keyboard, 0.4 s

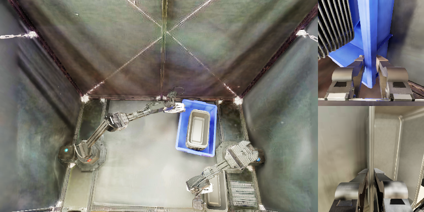R 289 1199 43, 55 84 -4, 83 -55 -6, 7. L 171 1161 539, 63 74 22, -77 61 18, 16. Camera 1239, 0 90 44, 100 -1 0

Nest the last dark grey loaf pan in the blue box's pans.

R> r33 x7 L> x16
